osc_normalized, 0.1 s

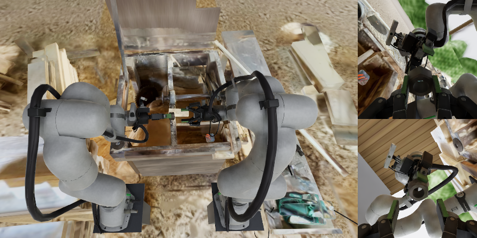R 385 -50 331, -5 100 0, -49 -2 -87, 62. L 383 21 331, 5 -100 0, -50 -3 86, 38. Camera -158 -31 1224, 50 0 -86, -1 -100 -1

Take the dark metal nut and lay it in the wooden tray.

[0.000, 0.009, -0.002, 0.000, 0.000, 0.000, -0.37, 0.000, 0.000, 0.000, 0.000, 0.000, 0.000, 1.00]
